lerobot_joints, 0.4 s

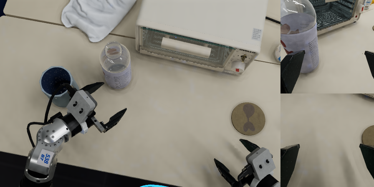R joints 11 -41 -16 -27 32 29 48, 230 -163 55, 59 68 -44, 71 -69 -11, 82. L joints -9 41 23 -35 -40 52 -31, 294 145 126, 74 -61 -28, -63 -78 5, 82. Camera 88 37 920, 28 5 -96, 18 -98 0
{"right_j1.pos": 10.6, "right_j2.pos": -40.5, "right_j3.pos": -16.2, "right_j4.pos": -26.9, "right_j5.pos": 32.3, "right_j6.pos": 29.4, "right_j7.pos": 47.7, "right_grip.pos": 100, "left_j1.pos": -8.6, "left_j2.pos": 41.4, "left_j3.pos": 22.8, "left_j4.pos": -35.2, "left_j5.pos": -40.2, "left_j6.pos": 51.7, "left_j7.pos": -30.7, "left_grip.pos": 100}

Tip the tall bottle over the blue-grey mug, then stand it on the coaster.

{"right_j1.pos": 10.7, "right_j2.pos": -40.5, "right_j3.pos": -16.4, "right_j4.pos": -27.1, "right_j5.pos": 32.7, "right_j6.pos": 29.2, "right_j7.pos": 48.2, "right_grip.pos": 100, "left_j1.pos": -14.8, "left_j2.pos": 44.0, "left_j3.pos": 23.1, "left_j4.pos": -24.0, "left_j5.pos": -36.9, "left_j6.pos": 49.6, "left_j7.pos": -30.1, "left_grip.pos": 100}
